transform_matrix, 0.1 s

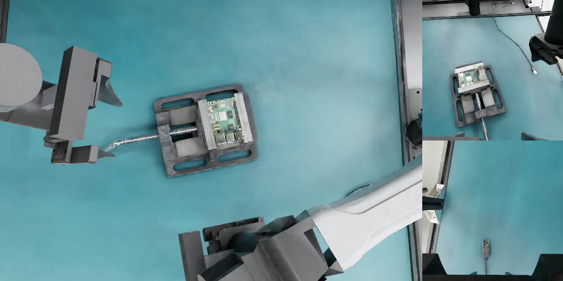R -213 -85 90, -5 28 -96, 98 18 1, 36. L -38 129 231, -8 -75 -65, -99 10 0, 74. Camera -152 0 766, 18 -3 -98, 0 -100 3
right matrix: -0.172 0.984 -0.046 -0.213 0.943 0.178 0.283 -0.085 0.286 0.006 -0.958 0.090; gripper: 0.036
left matrix: -0.067 -0.995 -0.079 -0.038 -0.651 0.104 -0.752 0.129 0.756 0.001 -0.655 0.231; gripper: 0.074

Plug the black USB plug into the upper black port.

right matrix: -0.172 0.985 -0.024 -0.216 0.968 0.173 0.183 -0.095 0.184 0.008 -0.983 0.067; gripper: 0.037
